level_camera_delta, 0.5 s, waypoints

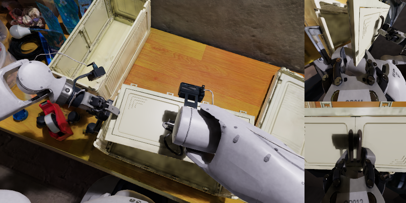R 94 648 160, 0 96 27, 97 7 -23, 41. L -126 654 211, 77 61 -18, 59 -79 -15, 56. Camera 938, 0 93 36, 100 0 0

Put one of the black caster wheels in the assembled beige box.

R497498511504480499459 L446487527501500500501
